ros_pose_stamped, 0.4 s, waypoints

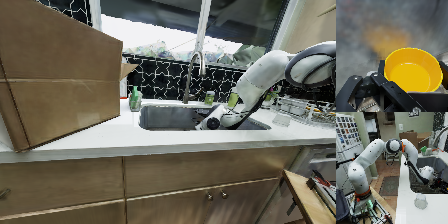R 455 626 89, 86 28 -43, 29 -96 -3, 75. Camera -426 471 460, 81 49 -33, 54 -83 10
pose: {position: {x: 0.4551, y: 0.6256, z: 0.0888}, orientation: {x: -0.836, y: -0.117, z: -0.528, w: 0.092}}
gripper: {position: 0.0747}

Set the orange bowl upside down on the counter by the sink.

pose: {position: {x: 0.4470, y: 0.6162, z: 0.1232}, orientation: {x: -0.838, y: -0.129, z: -0.524, w: 0.080}}
gripper: {position: 0.0345}
